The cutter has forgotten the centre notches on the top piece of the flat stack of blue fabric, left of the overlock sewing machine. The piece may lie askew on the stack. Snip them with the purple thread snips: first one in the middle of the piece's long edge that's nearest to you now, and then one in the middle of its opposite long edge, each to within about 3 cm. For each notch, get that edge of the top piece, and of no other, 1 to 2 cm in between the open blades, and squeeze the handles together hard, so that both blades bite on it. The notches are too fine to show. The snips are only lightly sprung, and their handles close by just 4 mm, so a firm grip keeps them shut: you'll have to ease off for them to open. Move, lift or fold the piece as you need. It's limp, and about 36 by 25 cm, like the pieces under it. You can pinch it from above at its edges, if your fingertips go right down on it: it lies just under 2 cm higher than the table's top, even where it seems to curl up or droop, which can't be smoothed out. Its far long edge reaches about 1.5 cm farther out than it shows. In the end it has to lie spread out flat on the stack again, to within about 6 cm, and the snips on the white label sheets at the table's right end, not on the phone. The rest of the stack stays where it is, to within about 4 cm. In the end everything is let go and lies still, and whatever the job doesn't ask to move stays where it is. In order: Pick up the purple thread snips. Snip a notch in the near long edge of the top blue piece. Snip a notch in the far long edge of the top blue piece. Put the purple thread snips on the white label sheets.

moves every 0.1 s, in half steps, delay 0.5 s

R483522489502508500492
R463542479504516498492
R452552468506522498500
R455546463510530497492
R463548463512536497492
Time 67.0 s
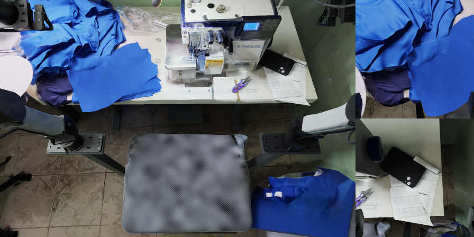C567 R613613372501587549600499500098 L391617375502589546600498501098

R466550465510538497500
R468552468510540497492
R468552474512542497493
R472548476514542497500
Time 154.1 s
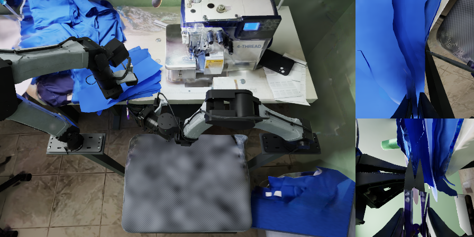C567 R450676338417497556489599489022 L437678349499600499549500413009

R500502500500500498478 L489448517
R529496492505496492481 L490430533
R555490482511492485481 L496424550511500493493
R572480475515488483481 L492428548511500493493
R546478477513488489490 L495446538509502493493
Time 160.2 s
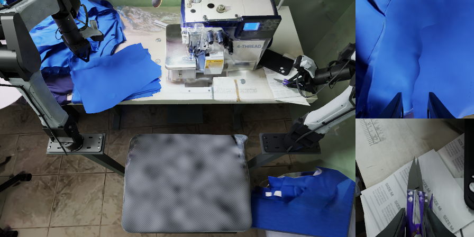C567 R608679362442577526541500591019 L405665387499600493566496425025

R507512511497502508490 L514446501514500499500
R507512511497502508490 L514448499512500499500
R505510510497502508490 L514452501512500499500
R505512512498502506490 L512458505514500499500
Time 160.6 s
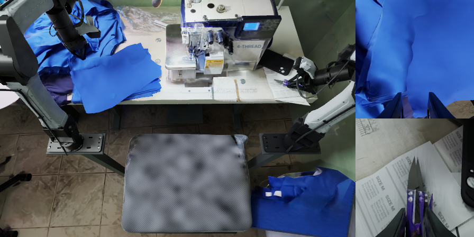C567 R610681363442577526540499592019 L405660385499600493566496425025

R505518512498504506490 L512462505514500499500
R503518510497504508490 L512464505512500499500
R500514504495504510490 L512466505512500499500
R496512502493504510490 L512466505512500499500
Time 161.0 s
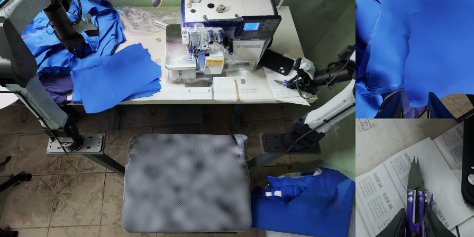C567 R610683363442577526540499592019 L405657383499600493566496425025

R496510502493504510490 L510470503510500499500
R496510502493504510490 L506480502506500498500
R496510502493504510490 L502494500
R498506504495502508490
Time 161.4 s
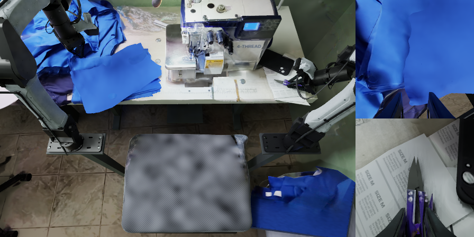C567 R611684364443578527539497592019 L405656383499600495566497425025

R500502504
R502502504
hold
hold
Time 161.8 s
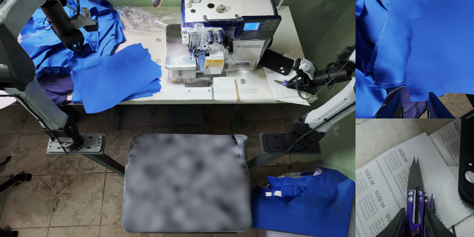C567 R611684364442577526540498592019 L406652384499600500566500425025

hold
hold
hold
hold
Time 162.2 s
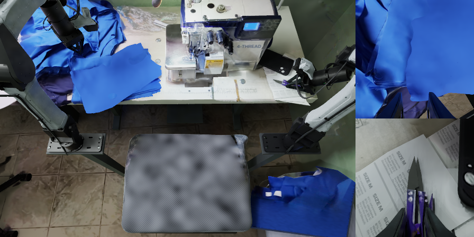C567 R611685365440576526540500592019 L406652384499600500566500425025

hold
hold
hold
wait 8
R500502498500500500514
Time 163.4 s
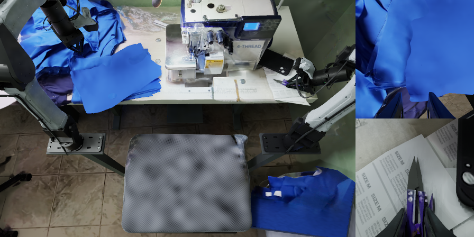C567 R611685365440576526541500591019 L406652384500600500566500425025

R500500498500500500507
R500500498500500500505
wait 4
R498500500502500502511
R498500500502500502511
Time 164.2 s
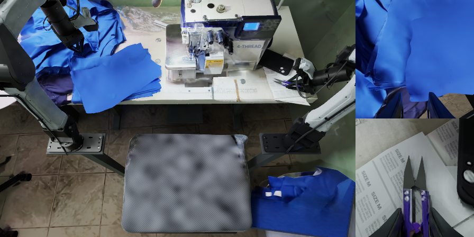C567 R611685365441576526540500591026 L406652384500600500566500425025

R498500500500500502506
hold
hold
hold
R500486498
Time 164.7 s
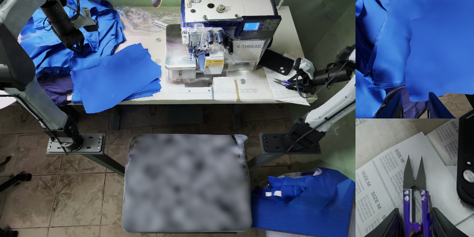C567 R611685365441576526541500591036 L406652384500600499566500425025

R500474498
R508450503502504498500
R517426511507506492500
R523400514509512487500
R527388516509516483500
R527388512505522482500
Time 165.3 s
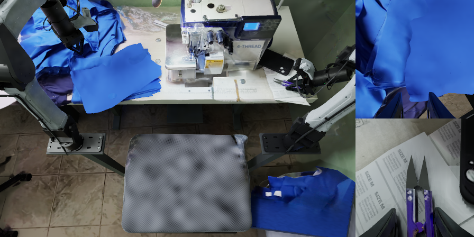C567 R611685364440576524541503591037 L406652384500600499566500425025

R525392510503524482500
R519426509503518486500
R513458509505512490500
R506480506502508496500
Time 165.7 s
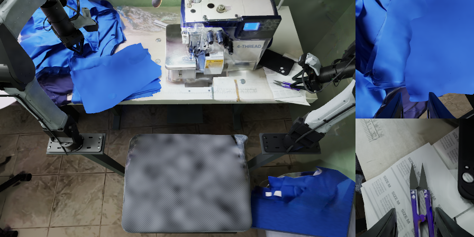C567 R612673362442578524544505590037 L406652384500600499566500425025

R504484506504506498500
R502482506504504498500
R502482506506504498500
R502482506506504498500
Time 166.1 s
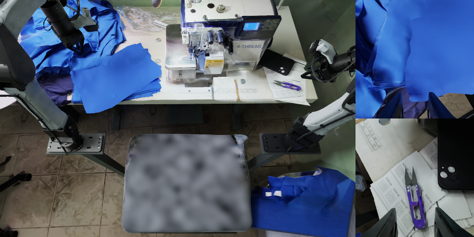C567 R614661363449581528550502586037 L406652384500600499566500425025

R502486506506502498500
R500490506
R500496504
R498496502
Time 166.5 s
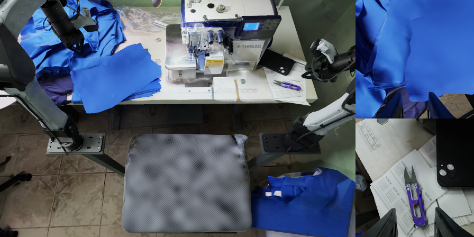C567 R615661363450582528552503585037 L406652384500600499566500425025

R498498502
hold
hold
hold
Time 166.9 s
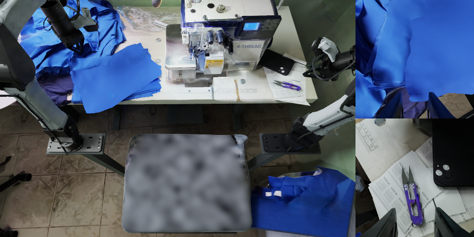C567 R615660363451582530553501585037 L406652384500600499566500425025

hold
hold
hold
hold
hold
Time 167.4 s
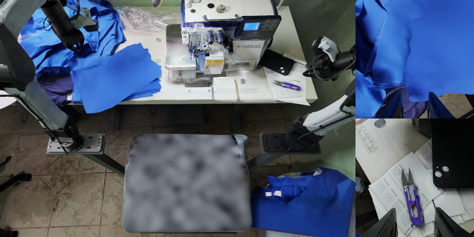C567 R615659363450581531553500585037 L406652384500600499566500425025

hold
hold
hold
hold
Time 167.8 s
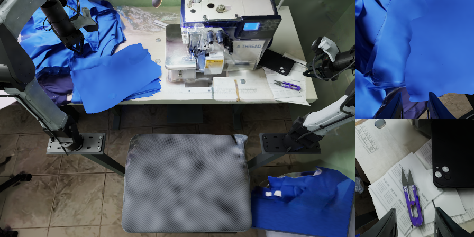C567 R615659363450581531553500585037 L406652384500600499566500425025

hold
hold
hold
hold
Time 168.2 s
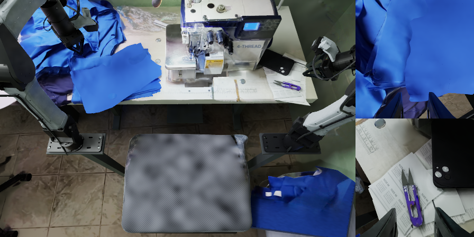C567 R615659363450581531553500585037 L406652384500600499566500425025

done
